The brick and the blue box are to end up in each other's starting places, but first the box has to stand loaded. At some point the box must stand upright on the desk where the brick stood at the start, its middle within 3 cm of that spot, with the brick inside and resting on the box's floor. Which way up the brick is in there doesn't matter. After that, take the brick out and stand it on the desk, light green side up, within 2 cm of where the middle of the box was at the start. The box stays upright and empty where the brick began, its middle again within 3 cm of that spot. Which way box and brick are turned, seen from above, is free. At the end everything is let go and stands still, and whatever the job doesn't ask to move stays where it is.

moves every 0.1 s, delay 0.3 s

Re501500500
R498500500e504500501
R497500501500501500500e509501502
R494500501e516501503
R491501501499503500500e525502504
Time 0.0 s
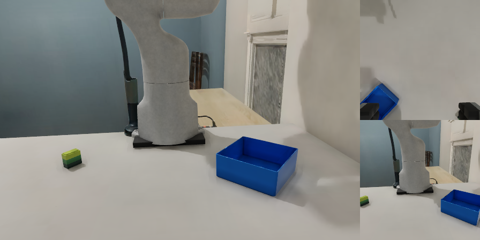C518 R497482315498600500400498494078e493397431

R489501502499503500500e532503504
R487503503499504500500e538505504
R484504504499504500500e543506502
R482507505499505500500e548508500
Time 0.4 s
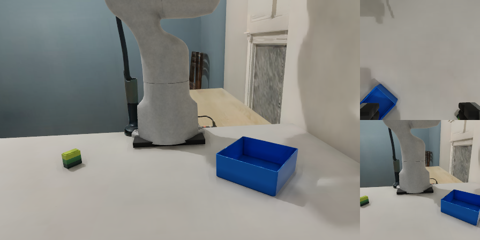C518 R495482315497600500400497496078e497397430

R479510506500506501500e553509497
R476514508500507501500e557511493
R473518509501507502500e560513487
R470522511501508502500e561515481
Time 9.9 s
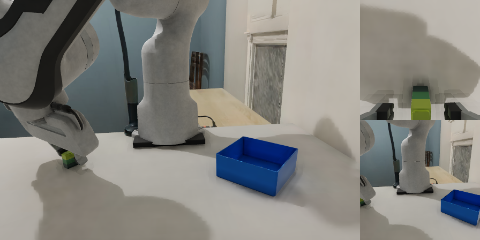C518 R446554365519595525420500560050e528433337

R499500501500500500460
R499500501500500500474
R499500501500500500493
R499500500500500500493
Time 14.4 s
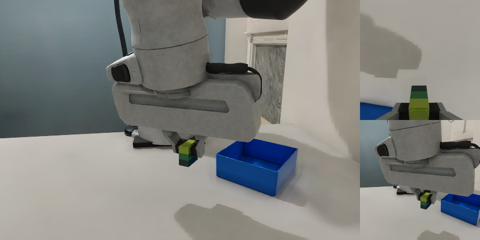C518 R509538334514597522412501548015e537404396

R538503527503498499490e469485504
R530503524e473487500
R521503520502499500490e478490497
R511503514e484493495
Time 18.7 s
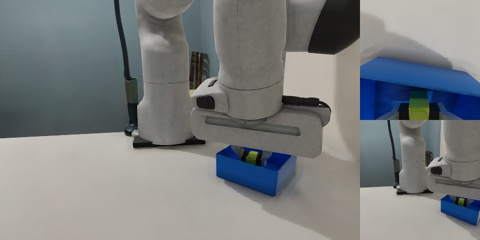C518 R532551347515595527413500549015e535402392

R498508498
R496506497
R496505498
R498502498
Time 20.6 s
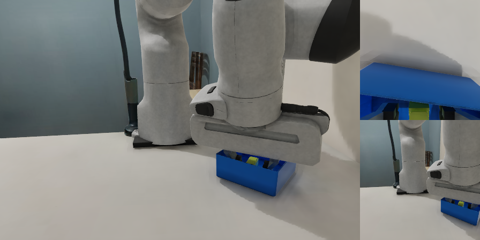C518 R532553347516595527413500550040e541406393

R500498501
R500498501
R500494503
R500489505
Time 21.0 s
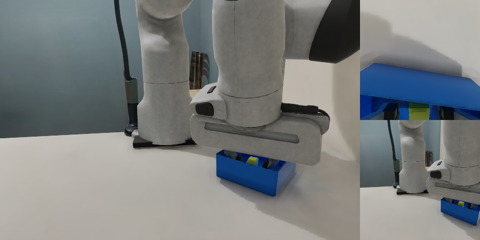C518 R532553346516595527413500550039e541406393

R500484506
R500480508
R502480509
R503481510502501498500
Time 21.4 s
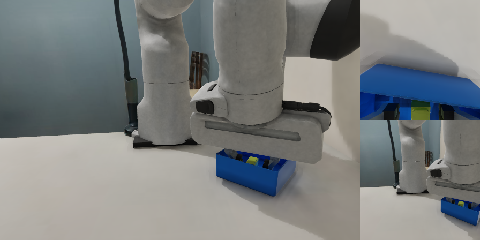C518 R531551346514596526413500549039e538404394

R507484509503503498500
R510486507503504498500e465484498
R513489504502505498500e477489501
R514491502502505499500
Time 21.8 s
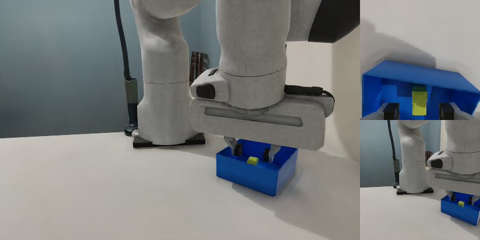C518 R531546346514596525413499549039e531400396

R516494499502506500500
R518495497502507500500
R521497492502508500500
R524499490502508499500e511505498
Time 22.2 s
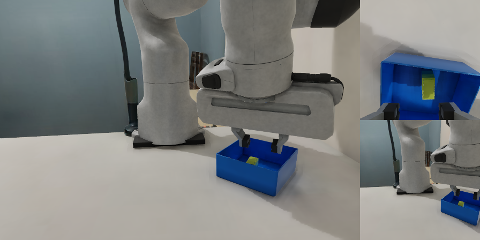C518 R535542346517595525416501554039e525397397

R524503490503508499500
R522506489502508499500
R516512490501508500500
R510516491501507501500
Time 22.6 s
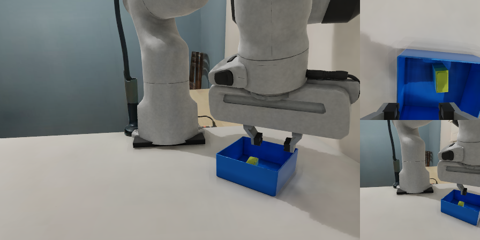C518 R541542344519595525419501559039e526398397

R505515494501505502500
R502516495500502502500
R500515496
R500515497
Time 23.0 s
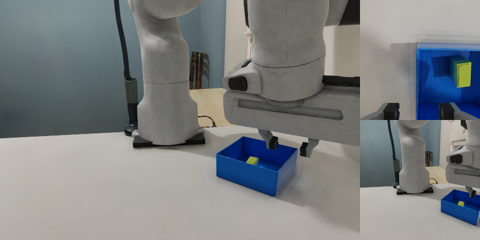C518 R545544343521594525423501564039e531400396

R500515497
R500513496
R501512497
R501512498
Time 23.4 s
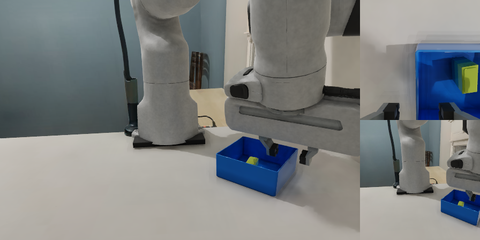C518 R545547343520595524423500564039e536403397

R501511499
R501509498
R501507497
R501506496
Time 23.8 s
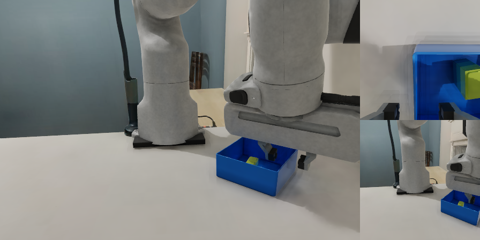C518 R545549343520595524423500564039e539405397

R502506496
R502505496
R501505496
R500504497
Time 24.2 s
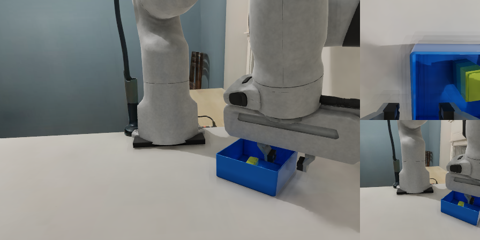C518 R545550343520595524423500564039e541406397

R500502498
hold
hold
hold
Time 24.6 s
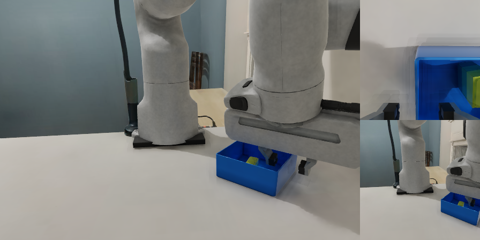C518 R545551342520595524424500564039e542407397

R501499502
R501499502
R501499502
R500499502
R500499502
R500499502
R500499502
R500499502
R500499502
R500499502
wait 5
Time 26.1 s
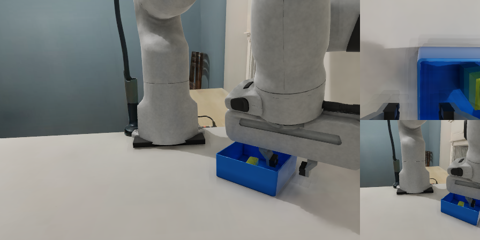C518 R545551343520595525423500564039e543408397

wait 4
R500499498500501500461
R499499498500501500461
R499500499500500500477
R500500499
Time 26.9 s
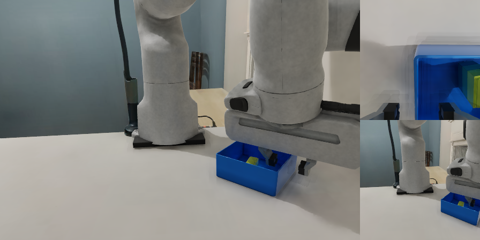C518 R546551343521595525423500564023e542407397

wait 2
R500493500
R500486500
R491480493
R483477488501501501497
R472481483
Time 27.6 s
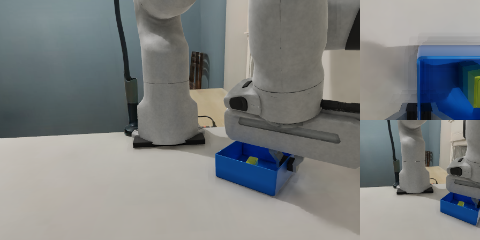C518 R545551342521595524424501565003e541406397

R464487480
R464492481
R460496481502500500497
R458498481
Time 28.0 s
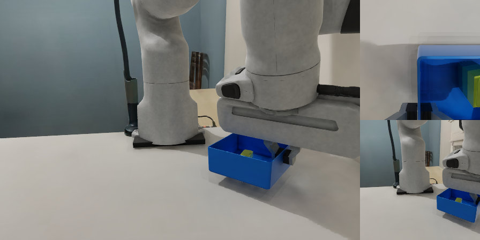C518 R539545337521595523425501566003e536403395

R464499484502499500497e507506484
R461499485e509508483
R457500486502499501497
R460500488503498503497
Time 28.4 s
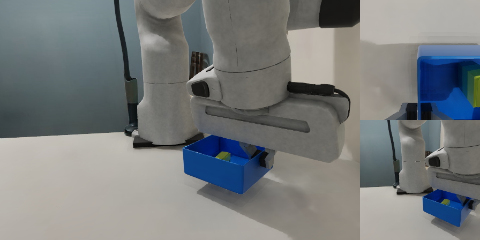C518 R528544332523595522427502568003e533402390

R455501490503498503497
R451501491503498504497
R455501492502498504497
R451501495502498504497
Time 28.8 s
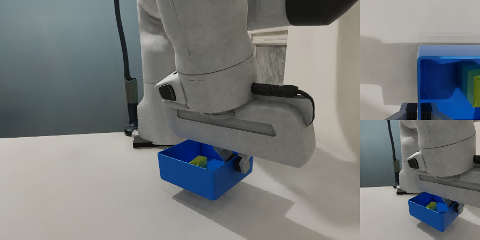C518 R518543329525594521428504569003e532402385

R449501498503498503497
R452501501503498503497
R449500504503498503497
R447500507503498503497e512514480
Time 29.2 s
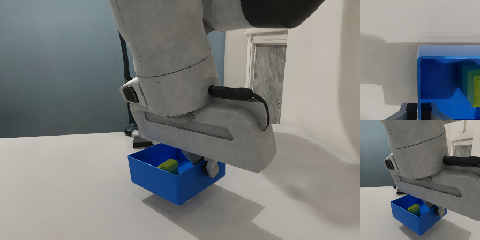C518 R507543327525595520429504570003e532403380

R451500508504498503497e513514481
R449500512504499503497
R448500515504499504497
R451500516504498503497
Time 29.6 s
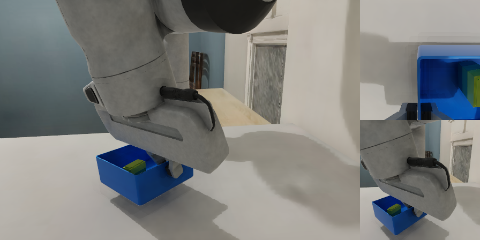C518 R494544329526595519430505571003e530404375

R451499520504498503497
R452499523504498502497
R455499524504499502497
R455499528504499502497
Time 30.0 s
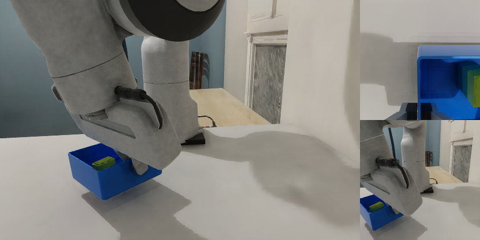C518 R481544333525595519431504572003e529405370

R455498531504499502497e504513478
R458498530504498503497e505514478
R460499532504498503497
R463501532505498503497
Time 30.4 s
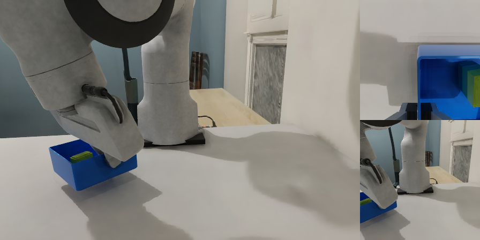C518 R471544340526595518432504573003e526405365

R467501529505498502497
R471504526505498502497
R476506522505498502497
R480507519505498503497
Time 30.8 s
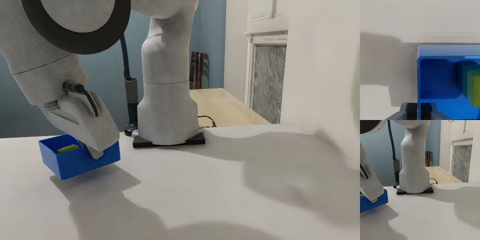C518 R463544347526595518433504574003e524406361

R484506515505497503497e507517480
R487507511504497503497e510518480
R489508509504497503497
R489510507503498503497
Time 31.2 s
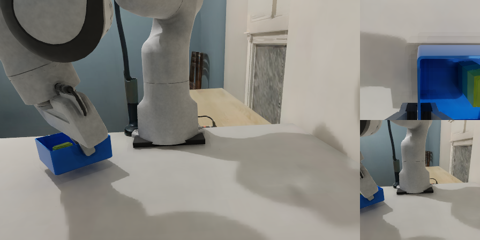C518 R458546353526595518434504575003e520407357

R488510506503498503497
R488509504503499503497
R488508502502499502497
R489508500502499502497
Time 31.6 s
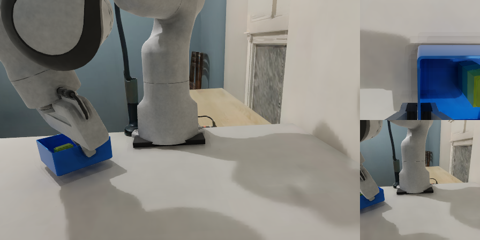C518 R458548355526595520433503574003e519409355

R489507499502499502497e513521481
R489506498502499503497e514520483
R490505499502498503497
R490504499502498502497
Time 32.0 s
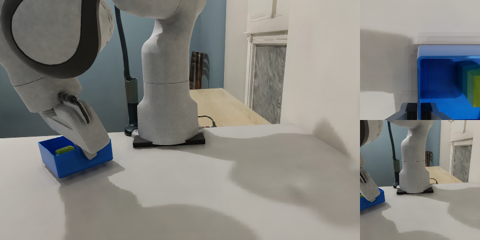C518 R458549356526595520433503574003e519410353

R491503499502498502497
R491503499502499502497
R492503499
R493502501
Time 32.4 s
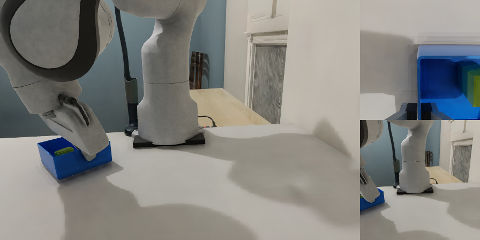C518 R457550356525595520433502574003e520412351

R494501502
R496500502
hold
hold
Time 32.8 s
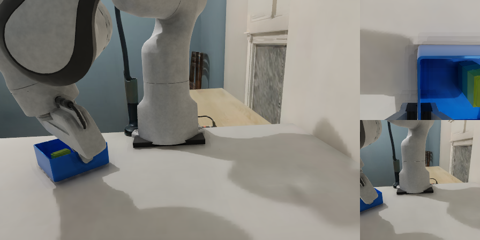C518 R455550356523595522432500573003e522414349

R503500499
R503500499
R503500499
R503500499
